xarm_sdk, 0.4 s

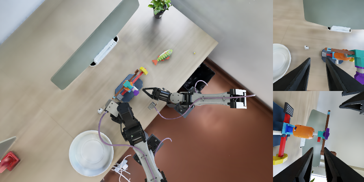R 271 -57 227, 92 39 -10, 2 19 98, 25. L 331 125 285, 68 4 -74, 11 -99 5, 36. Camera 240 50 1176, 7 -7 -100, -75 -66 0
right.set_servo_cartesian([270.6, -57.0, 226.7, 95.8, 9.7, 114.0])
right.set_gripper_position(240)
left.set_servo_cartesian([331.3, 125.2, 285.4, 175.9, -42.5, 9.2])
left.set_gripper_position(345)

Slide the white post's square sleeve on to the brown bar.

right.set_servo_cartesian([262.1, -45.2, 246.8, 91.2, 4.0, 97.0])
right.set_gripper_position(370)
left.set_servo_cartesian([366.5, 171.0, 256.9, 175.6, -52.8, 10.2])
left.set_gripper_position(337)
